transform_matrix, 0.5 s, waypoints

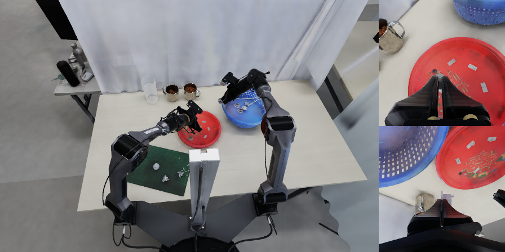R 484 -181 190, 23 45 -86, -77 62 12, 2. L 417 -27 129, 57 -40 -71, -74 -64 -23, 8. Camera -161 35 972, 53 -3 -85, -6 -100 0
right matrix: -0.592 -0.773 0.227 0.484 -0.638 0.622 0.455 -0.181 -0.493 0.124 -0.861 0.190; gripper: 0.002
left matrix: 0.361 -0.735 0.574 0.417 -0.656 -0.637 -0.404 -0.027 0.663 -0.231 -0.712 0.129; gripper: 0.008

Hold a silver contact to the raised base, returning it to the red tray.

right matrix: -0.545 -0.804 0.238 0.503 -0.772 0.592 0.232 -0.266 -0.328 -0.057 -0.943 0.146; gripper: 0.000
left matrix: 0.565 -0.704 0.430 0.398 -0.650 -0.701 -0.293 -0.024 0.507 -0.114 -0.854 0.104; gripper: 0.000
